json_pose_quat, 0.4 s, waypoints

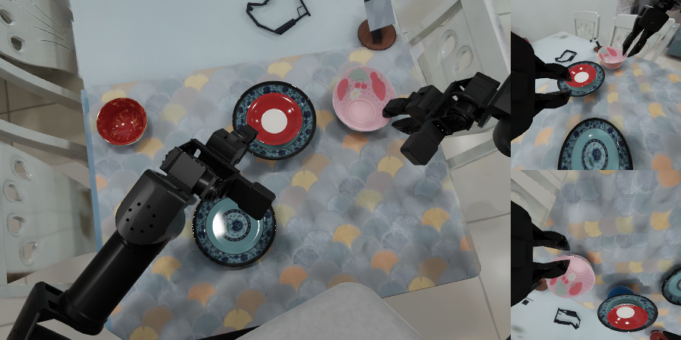R 489 -339 63, 27 24 -93, 72 59 36, 23. L 482 -21 130, 38 -45 -81, -52 62 -59, 20. Camera 180 31 1091, 24 -5 -97, -20 -98 0
{"right": {"position": [0.489, -0.339, 0.063], "rotation": [0.071, 0.417, 0.890, 0.170], "gripper": 0.023}, "left": {"position": [0.482, -0.021, 0.130], "rotation": [0.108, -0.327, 0.893, -0.289], "gripper": 0.020}}

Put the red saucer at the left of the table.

{"right": {"position": [0.486, -0.351, 0.142], "rotation": [0.073, 0.417, 0.890, 0.170], "gripper": 0.024}, "left": {"position": [0.492, -0.043, 0.096], "rotation": [0.107, -0.327, 0.893, -0.289], "gripper": 0.019}}
